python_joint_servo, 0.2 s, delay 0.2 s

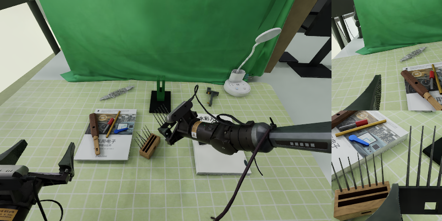R joints 41 102 -47 -16 -19 6, 337 16 92, 57 62 -54, 76 -64 8, 73. L joints 4 -2 1 0 9 13, 183 315 182, 99 8 -8, 6 -98 -18, 100. Camera 13 38 515, 67 -2 -74, 1 -100 4
right.servo_j([0.711, 1.786, -0.819, -0.286, -0.332, 0.107])
right.gripper.move(0.073)
left.servo_j([0.070, -0.041, 0.016, -0.004, 0.159, 0.232])
left.gripper.move(0.100)

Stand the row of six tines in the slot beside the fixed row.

right.servo_j([0.770, 1.878, -0.799, -0.362, -0.624, 0.091])
right.gripper.move(0.032)
